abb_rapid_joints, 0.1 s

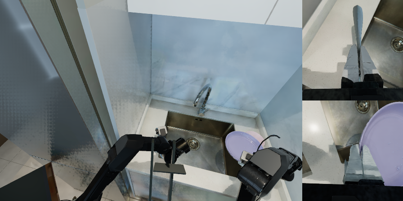R joints -59 80 -57 53 55 -122, 250 -419 138, 50 28 -82, 82 -45 35, 4. L joints -68 125 -108 43 70 -66, 340 -7 130, 75 19 -64, 26 -97 2, 6. Camera -78 33 884, 70 3 -71, 6 -100 1
T_ROB_R: MoveAbsJ [-59.0,79.9,-57.4,53.0,54.7,-122.0], vmax, fine, tool0;
T_ROB_R: g_MoveTo 4.5;
T_ROB_L: MoveAbsJ [-67.6,125.1,-108.1,43.0,69.6,-66.4], vmax, fine, tool0;
T_ROB_L: g_MoveTo 6.3;

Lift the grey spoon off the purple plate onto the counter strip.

T_ROB_R: MoveAbsJ [-67.7,81.8,-55.0,53.6,55.8,-124.5], vmax, fine, tool0;
T_ROB_R: g_MoveTo 0.0;
T_ROB_L: MoveAbsJ [-65.9,126.3,-112.2,57.8,70.0,-81.0], vmax, fine, tool0;
T_ROB_L: g_MoveTo 0.0;
